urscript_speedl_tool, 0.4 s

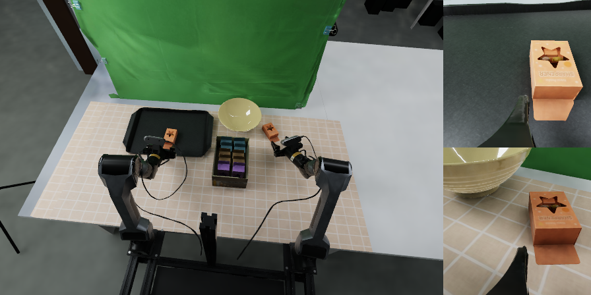R 305 941 642, -36 34 87, 92 0 38, 72. L -244 922 597, 11 50 86, 99 2 -14, 73. Camera 982, 2 84 54, 100 -2 0

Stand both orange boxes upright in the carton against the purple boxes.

speedl(in_tool([0.000, 0.000, 0.000, 0.00, 0.00, 0.00]), a=5) # right
rq_move(69) # right
speedl(in_tool([0.000, -0.001, 0.001, 0.00, 0.00, 0.00]), a=5) # left
rq_move(69) # left
